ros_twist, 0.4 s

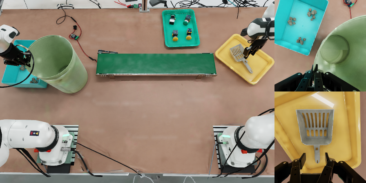R 513 -682 86, -23 -12 -97, 44 -90 0, 55. L 351 616 285, 0 0 -100, 34 -94 0, 5. Camera -47 29 1034, 32 2 -95, 0 -100 -2

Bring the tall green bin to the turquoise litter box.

right_twist: {linear: {x: 0.000, y: -0.002, z: -0.010}, angular: {x: 0.00, y: 0.00, z: -0.01}}
right_gripper: {position: 0.055}
left_twist: {linear: {x: -0.002, y: 0.000, z: -0.002}, angular: {x: 0.00, y: -0.01, z: 0.00}}
left_gripper: {position: 0.044}
